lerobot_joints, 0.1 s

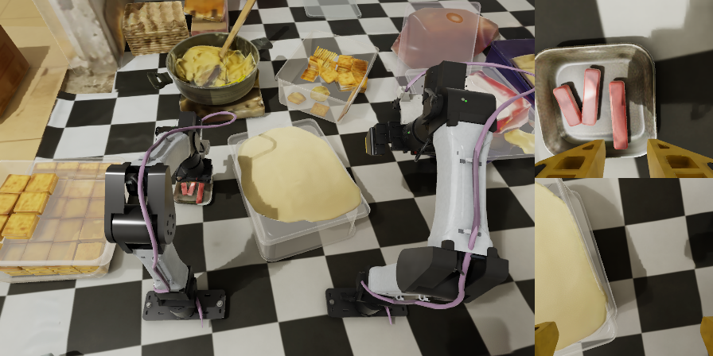R joints -12 77 96 -83 -5 -11, 276 -270 307, 46 0 -89, 1 -100 1, 94. L joints -2 96 66 -48 0 2, 338 219 82, 21 -1 -98, -6 -100 -1, 27. Camera -171 39 842, 56 -2 -83, -2 -100 2
{"right_j1.pos": -11.6, "right_j2.pos": 77.1, "right_j3.pos": 96.3, "right_j4.pos": -82.6, "right_j5.pos": -5.2, "right_j6.pos": -11.2, "right_grip.pos": 100, "left_j1.pos": -2.1, "left_j2.pos": 95.6, "left_j3.pos": 65.6, "left_j4.pos": -47.8, "left_j5.pos": -0.1, "left_j6.pos": 1.8, "left_grip.pos": 28}

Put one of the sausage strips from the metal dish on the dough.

{"right_j1.pos": -11.6, "right_j2.pos": 77.1, "right_j3.pos": 96.3, "right_j4.pos": -82.6, "right_j5.pos": -5.2, "right_j6.pos": -11.2, "right_grip.pos": 100, "left_j1.pos": -1.1, "left_j2.pos": 97.4, "left_j3.pos": 63.6, "left_j4.pos": -44.5, "left_j5.pos": 0.4, "left_j6.pos": 1.7, "left_grip.pos": 29}
